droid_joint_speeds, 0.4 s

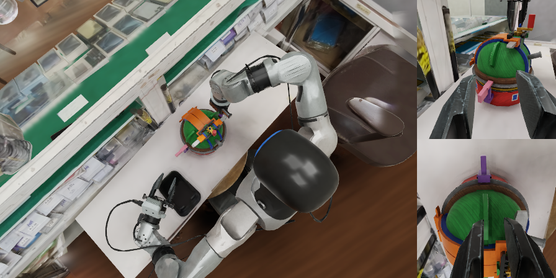R joints -126 -43 106 -5 -111 -56 -49, 267 -60 165, -1 2 -100, -100 0 1, 16. L joints 3 86 -42 7 -94 -55 -72, 213 201 157, 45 -89 5, -89 -45 0, 33. Camera 82 155 919, 18 -16 -97, -67 -74 0

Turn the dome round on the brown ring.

[-0.12, 0.08, 0.27, 0.03, 0.21, 0.21, 0.12, 0.81, 0.00, 0.00, 0.00, 0.00, 0.00, 0.00, 0.00, 0.61]
